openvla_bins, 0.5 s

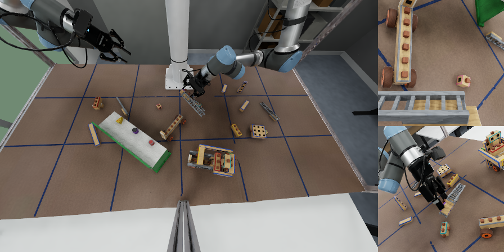R -304 -338 565, 77 34 55, -43 90 3, 41. L -13 -211 723, -58 29 76, -69 -68 -26, 63. Camera 809, 5 -42 -91

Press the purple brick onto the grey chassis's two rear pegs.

128 128 128 128 128 128 120 124 139 131 111 187 168 70
